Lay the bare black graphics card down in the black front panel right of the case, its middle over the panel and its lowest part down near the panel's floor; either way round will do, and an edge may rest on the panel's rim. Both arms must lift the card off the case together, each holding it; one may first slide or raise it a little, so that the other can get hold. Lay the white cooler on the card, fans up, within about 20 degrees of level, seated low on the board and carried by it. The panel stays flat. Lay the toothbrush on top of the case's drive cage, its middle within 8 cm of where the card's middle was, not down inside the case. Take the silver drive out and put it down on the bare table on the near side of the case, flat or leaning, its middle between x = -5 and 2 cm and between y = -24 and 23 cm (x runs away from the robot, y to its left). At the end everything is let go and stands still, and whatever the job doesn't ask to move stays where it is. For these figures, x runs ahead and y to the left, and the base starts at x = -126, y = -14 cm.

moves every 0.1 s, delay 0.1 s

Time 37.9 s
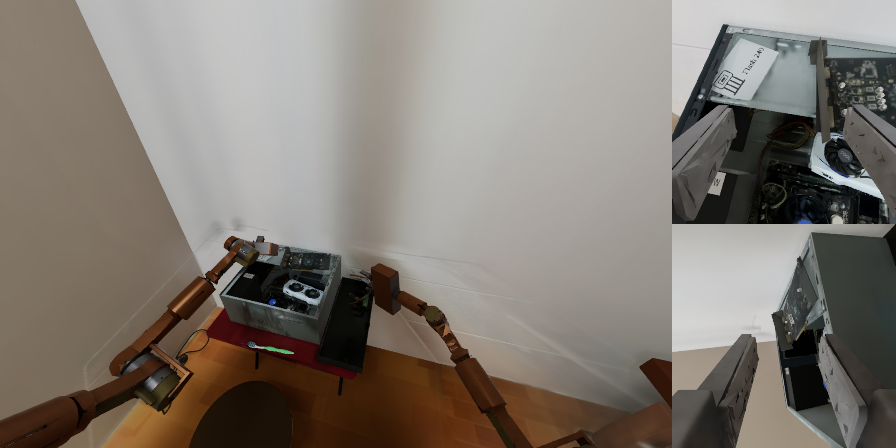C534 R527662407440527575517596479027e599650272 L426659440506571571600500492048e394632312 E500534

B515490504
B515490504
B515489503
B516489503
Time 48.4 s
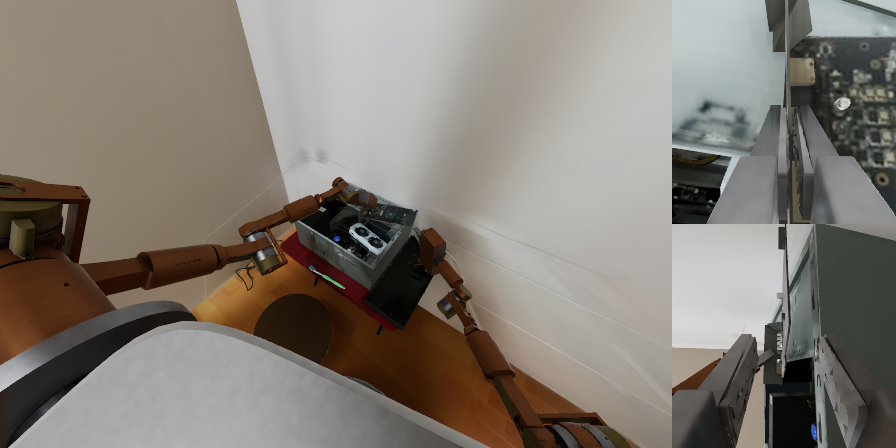C549 R572672393478518596517597486027e589640242 L528680439541580543586482451002e438619348 E523549

hold
hold
R500500503
R498501505
R497501509
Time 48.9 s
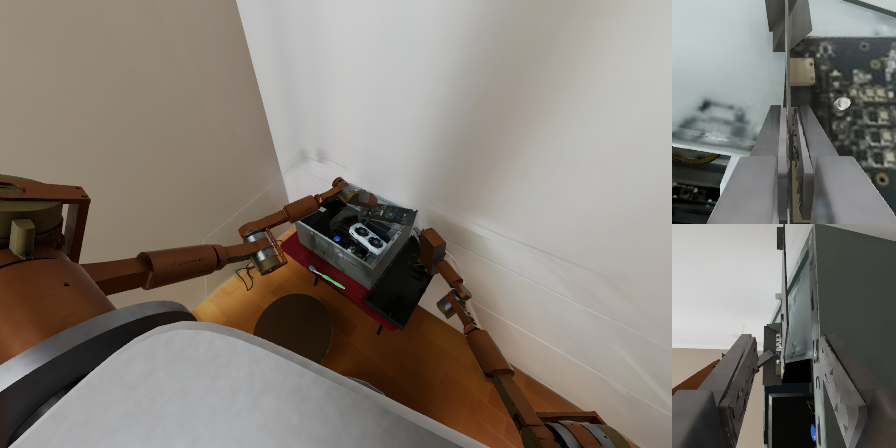C549 R572673394478518596517597486027e589639244 L528680439541580543586482452002e438619348 E523549

R497502512
R497501510
R497501509
R497502509500501501500
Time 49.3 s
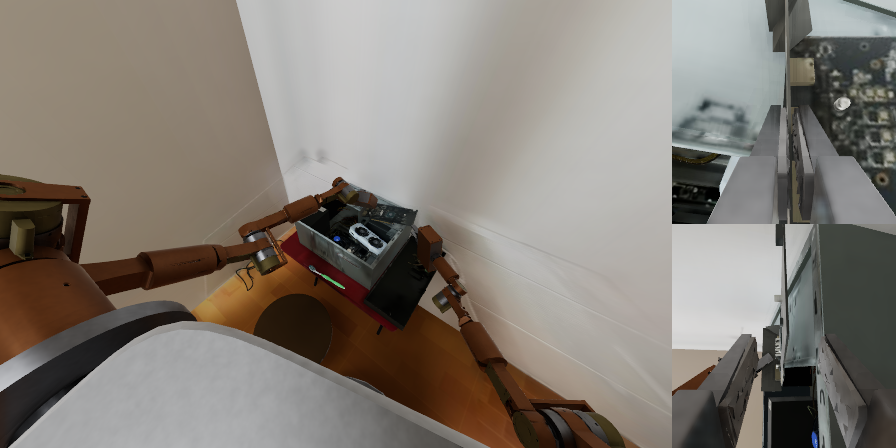C548 R571674398478518596517597486027e586636248 L528680439541580543586482452002e438619348 E523549

R497501509
R497500508
R498500507
R498501506
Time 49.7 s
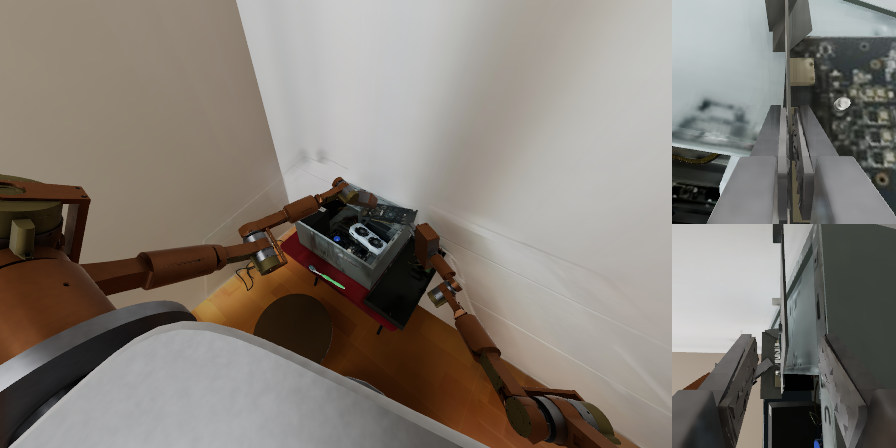C548 R570675402479518596516598485027e584633253 L528680439541580543586482452002e438619348 E523549

R499500506e504497507
R499500506e505497507
R498500505
R500500504
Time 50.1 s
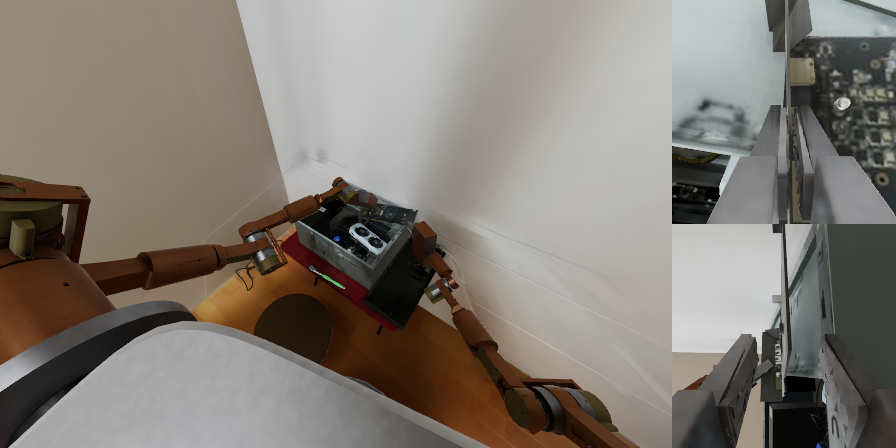C548 R568675404478518596516598486027e584632256 L528680439541580543586482452002e438619348 E523549

R499500504
R499500505
R499500505
R499500504
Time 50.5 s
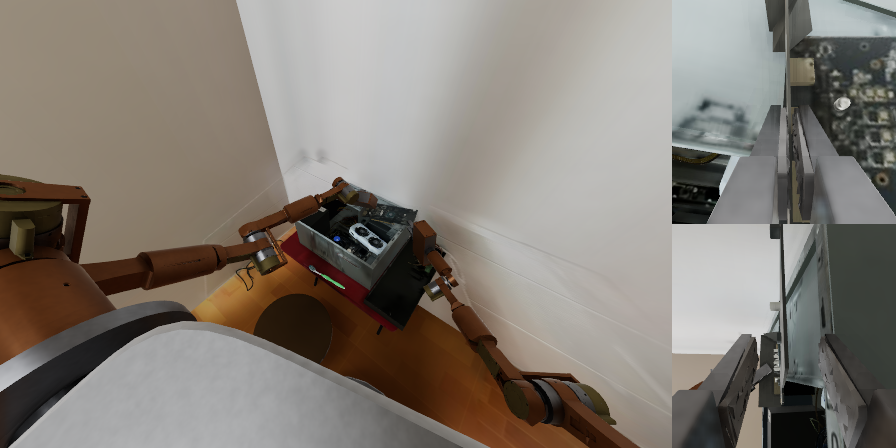C548 R569675406479518596516598485027e584630259 L528680439541580543586482452002e438619348 E523549

R499500504
R499500505
R499499503
R499500503
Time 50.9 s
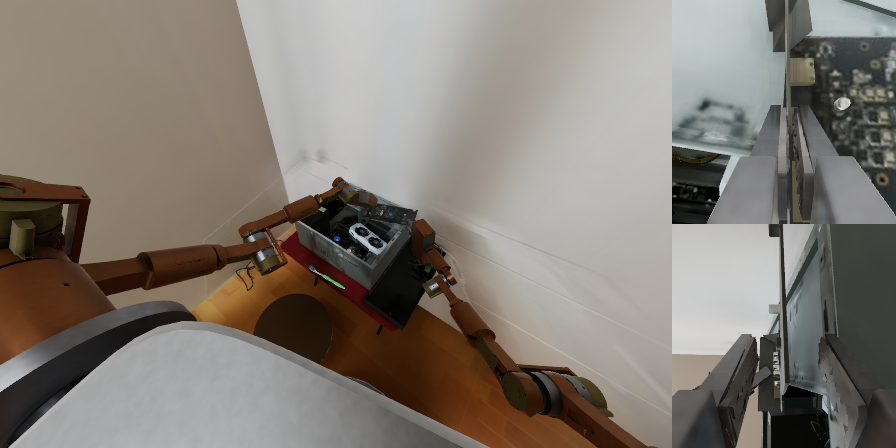C548 R569675408479518596516598485027e584628261 L528680439541580543586482452002e438619348 E523549

R499501504
R499500503
R500499501500500500474
R500499501500500500474
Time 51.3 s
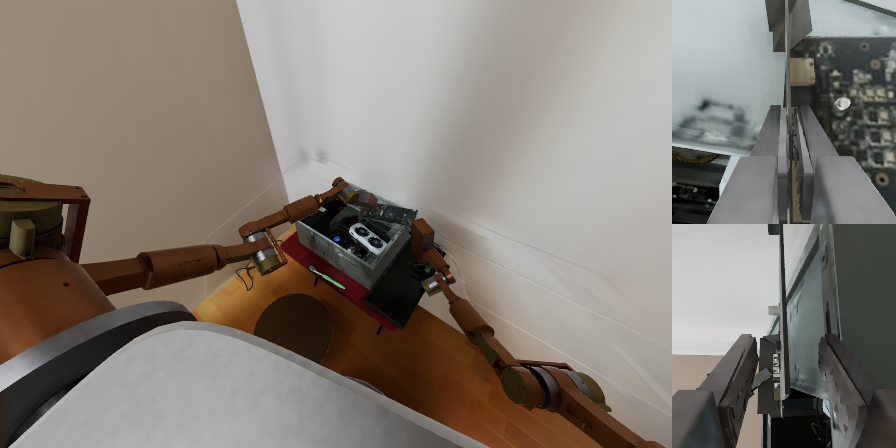C548 R568676409479518596516598485016e584627263 L528680439541580543586482452002e438619348 E523549

R500500500500500500495
hold
hold
hold
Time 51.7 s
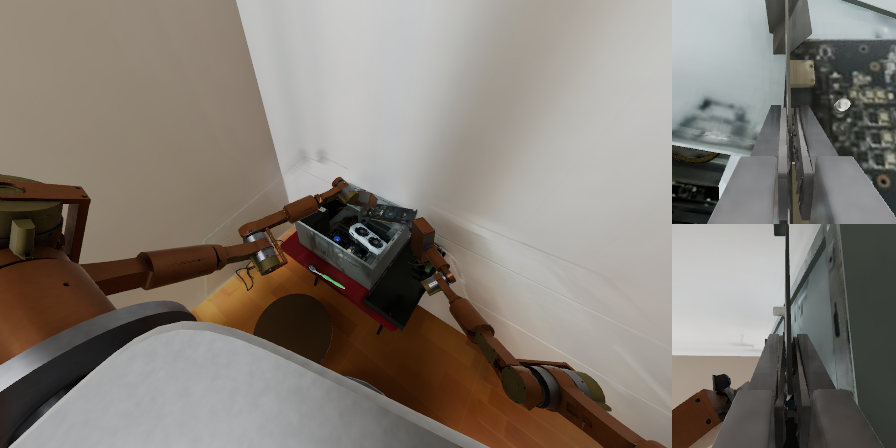C548 R568675409479517596515598486002e584627263 L528680439541580543586481453002e438619348 E523549

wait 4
R500496500 L500496500
R500492500 L500492500
R499489499 L500489499
R499487499 L499487499
R499486499 L499485500
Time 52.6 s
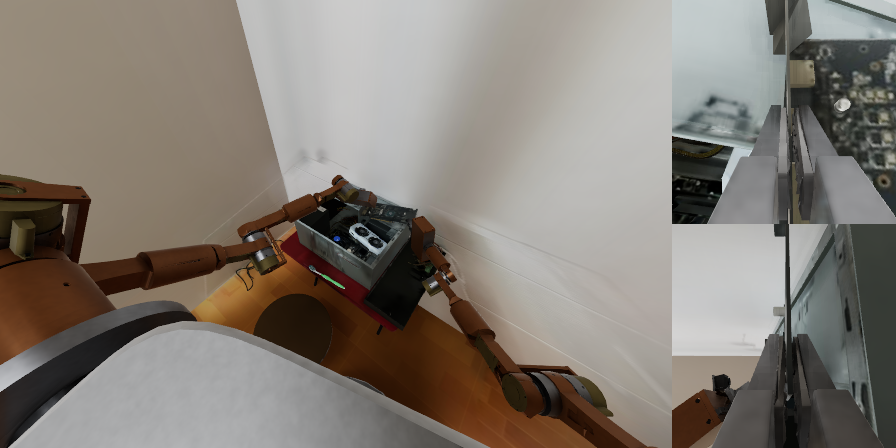C549 R568671408478518596515598485002e584629260 L527676439541581543586482453002e437619348 E523549

R500489499 L499488500
R498492497 L498490497
R496491496500499500499 L496490494500499501500
R496491495500498501499 L494490493
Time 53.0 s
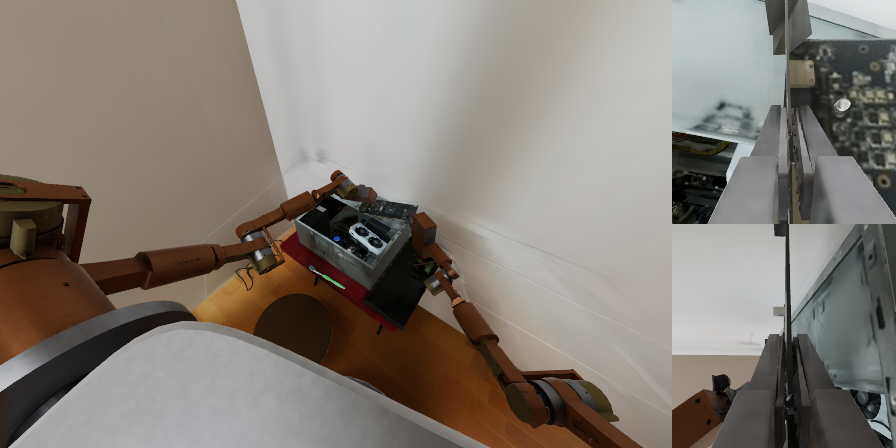C549 R567667407478518596514598485002e586632257 L526672437540581543587482454002e435620348 E523549

R497491495 L494490493501499500500
R498494496 L496492496
R497497495501498500499 L495495494500499501500
R495497494501497501499e514504496 L493495491500498502500
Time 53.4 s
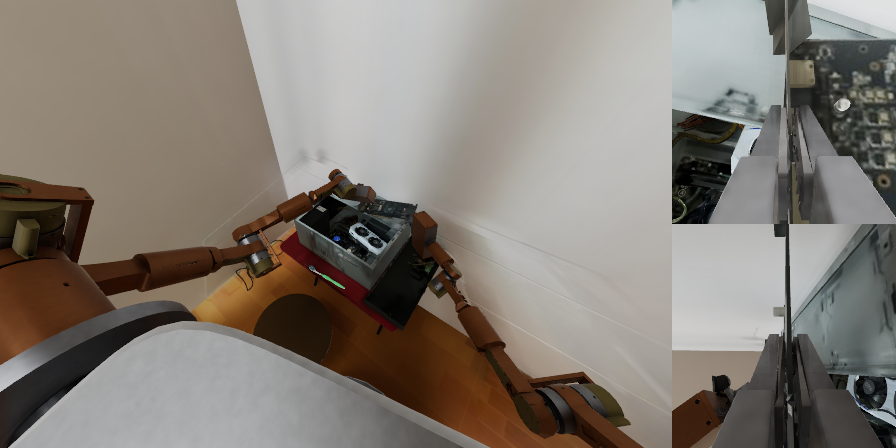C549 R565664406476517595514598486002e591634254 L523668435538581544588483455001e432622347 E523549

R494497493501497501499e515504496 L493495490501498501500
R494497493 L492496490501498501500
R495497494501497500499 L492496490501498502500
R495497494500497501499 L492495490501498501500
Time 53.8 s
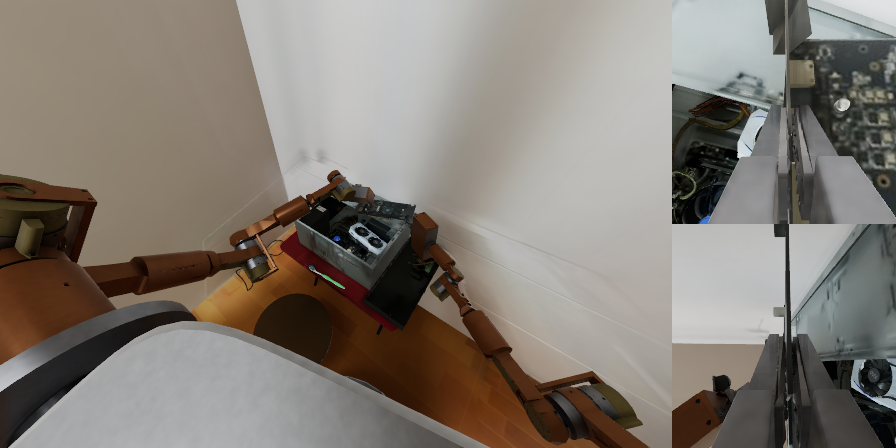C549 R563663403472516595512598487002e595636252 L520666430535582546590485459002e430624345 E523549

R495497494500498500499 L493496491500498501500e492503499
R495498494501497500499 L494496491500498501500e493502499
R494498494501497501499 L492496490501498501500
R494498493501497501499 L492496490501498501500
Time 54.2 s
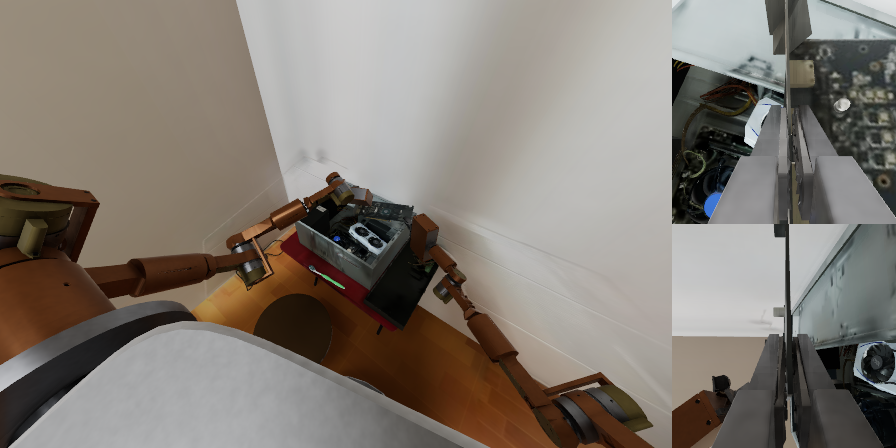C549 R561661400468515594512599489002e598637251 L517664426532581548591486462001e428626343 E523549

R494498493 L492496490501498502500
R494498493501498501499 L492495490501498502500
R494497493501497501499 L493495489500498501500
R494497493500497500499e510501497 L492496489500498501500
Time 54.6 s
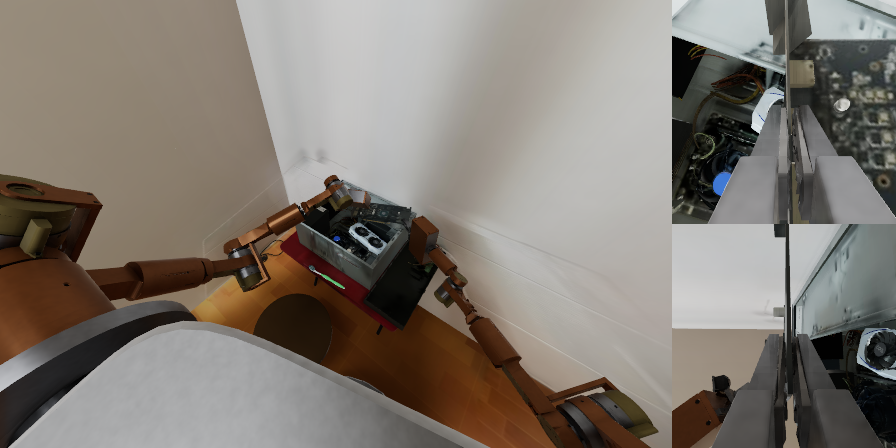C549 R558661397465513593510599489002e600638249 L513662421529582550593489465001e426628341 E523549

R496499496 L495498494
R496499497501498500499 L496497495501499501500
R494498495 L494496493501498501500
R495498494501498500499 L494497492
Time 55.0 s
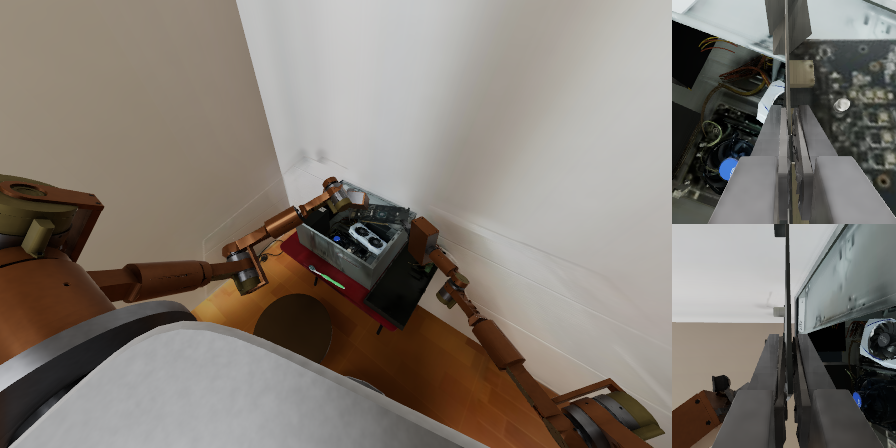C549 R557660396462513592509599490002e602638248 L511661419527582551594489467001e425629339 E523549

R495499495501497500499e507500499 L494497492500499501500
R496499496 L495497494501498501500
R496498496501498500499 L496497495
R496498496 L496498495
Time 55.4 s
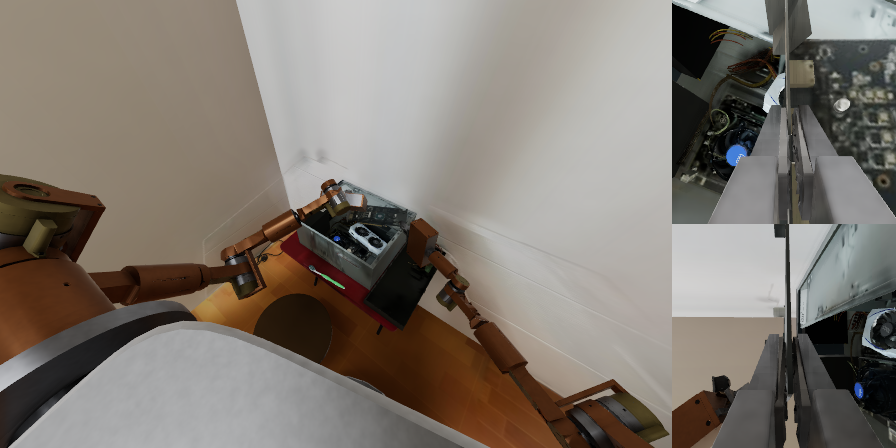C549 R555659394460512591509599491002e603639247 L509660416525582552595490470002e424631337 E523549

R497499497 L496498495500499501500
R497499497500498500499 L497498496e497499503
R497498498 L498498496e496499503
R497499498 L497498497501499501500
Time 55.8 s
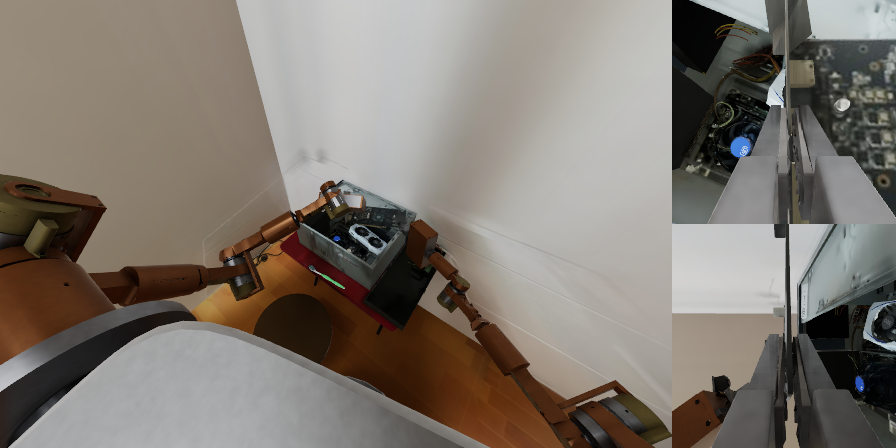C549 R554659392458512590508599491002e604639246 L507659413523582552595491472002e423631337 E523549

R497499497501499500499 L497498498
R498500498 L499499498
R498500499 L499499498
R497499498500499500499 L498498498
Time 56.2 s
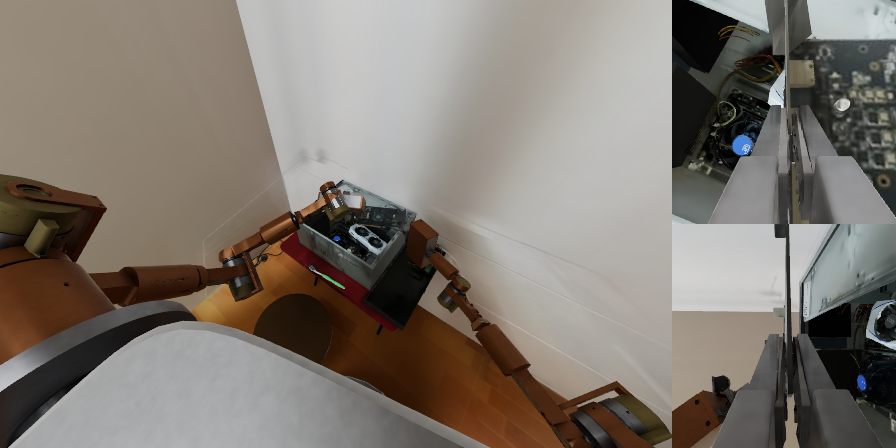C549 R553658392457511590508599492002e605639246 L507658412522582553596492472001e422631336 E523549

R497499498 L498498497500500501500
R498499498501499500499 L497499497
R498499498 L497499497501499500500
R497499498500498500499 L498499497
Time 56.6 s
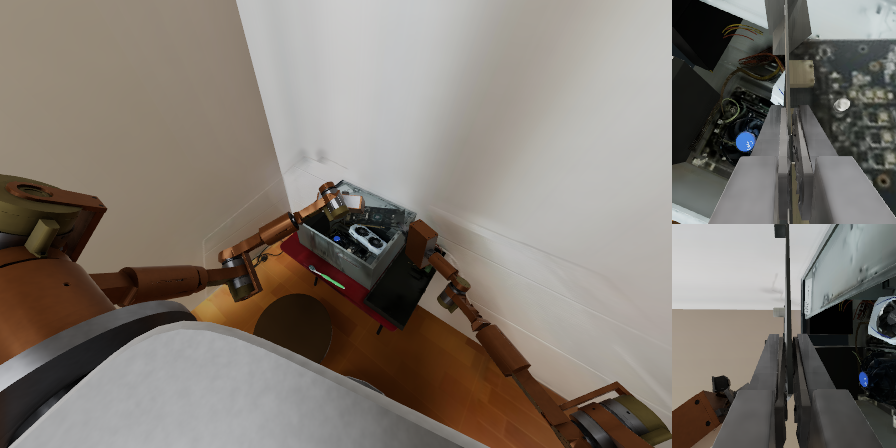C549 R552658391456510589508599493002e605639246 L506658411522581554596492473001e422632336 E523549

R497499497 L498499497e498499503
R498500497 L498498497500500501500e497498503
R499499499 L498498499
R499499499
